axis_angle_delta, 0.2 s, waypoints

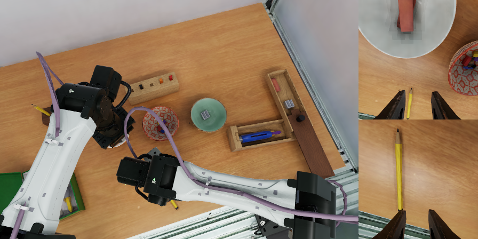R 184 10 87, -2 -3 -100, 39 -92 2, 24. L 349 102 130, -5 -8 -100, 45 -89 5, 27. Camera 153 -3 759, 29 -9 -95, -29 -96 0

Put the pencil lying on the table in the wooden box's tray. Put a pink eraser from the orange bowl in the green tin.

right position: -0.5 1.9 -1.3; rotation: 0.16 -0.22 -0.96 3.0; gripper: 2.4
left position: 4.6 3.6 -1.3; rotation: 0.93 -0.36 0.01 5.2; gripper: 3.4
